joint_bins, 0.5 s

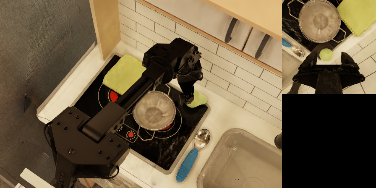R joints 0 21 -1 -2 62 43, 385 -14 82, 11 -6 -99, 68 73 3, 56. Camera 24 -158 838, 36 25 -90, 57 -82 0

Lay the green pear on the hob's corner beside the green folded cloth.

122 131 128 126 120 142 255
